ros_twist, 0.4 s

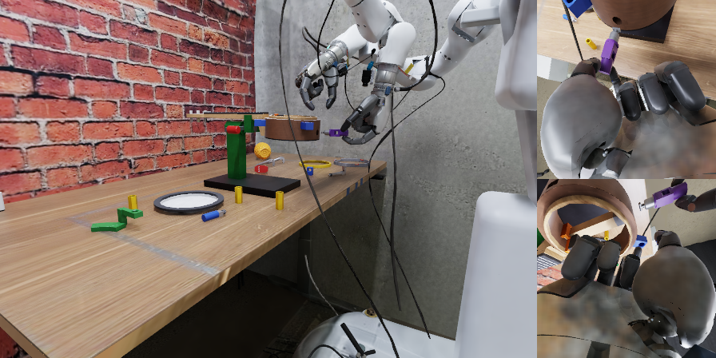R 357 39 256, -24 17 -96, -78 -62 9, 32, tips -66 -142 229, -62 -182 228, -30 -140 134, -6 -137 139, 10 -146 127. L 290 26 184, 71 61 -35, 0 -50 -87, 15, tips -56 158 215, -55 182 216, -28 153 120, -7 157 116, 12 161 110. Camera 28 820 242, 52 -83 -22, -85 -53 0

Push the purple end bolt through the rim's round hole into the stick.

right_twist: {linear: {x: -0.009, y: 0.002, z: -0.009}, angular: {x: -0.03, y: -0.03, z: 0.02}}
right_gripper: {position: 0.034}
right_thumb: {thumb_x: 0.000, thumb_y: 0.000, thumb_z: 0.000}
right_index: {index_x: 0.000, index_y: 0.000, index_z: 0.000}
right_middle: {middle_x: 0.000, middle_y: 0.000, middle_z: 0.000}
right_ring: {ring_x: 0.000, ring_y: 0.000, ring_z: 0.000}
right_little: {little_x: 0.000, little_y: 0.000, little_z: 0.000}
left_twist: {linear: {x: -0.003, y: 0.001, z: 0.000}, angular: {x: 0.00, y: 0.00, z: 0.00}}
left_gripper: {position: 0.000}
left_thumb: {thumb_x: 0.000, thumb_y: 0.000, thumb_z: 0.000}
left_index: {index_x: 0.000, index_y: 0.000, index_z: 0.000}
left_middle: {middle_x: 0.000, middle_y: 0.000, middle_z: 0.000}
left_ring: {ring_x: 0.000, ring_y: 0.000, ring_z: 0.000}
left_little: {little_x: 0.000, little_y: 0.000, little_z: 0.000}
